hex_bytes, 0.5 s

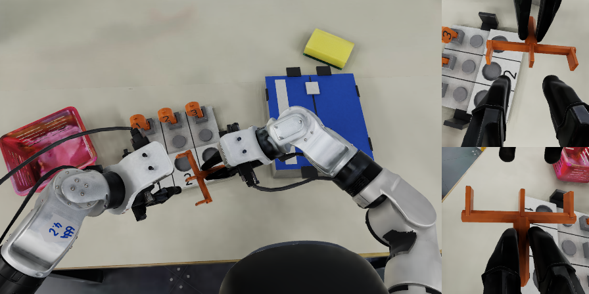R -19 568 210, -82 52 -24, -39 -20 90, 14. L -82 531 184, 58 72 39, 46 11 -88, 25. Camera 682, 0 91 41, 100 0 0

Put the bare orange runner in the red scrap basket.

7FF7FF7FC80E7FA805FFF81285A88075E7EB8B1B4A
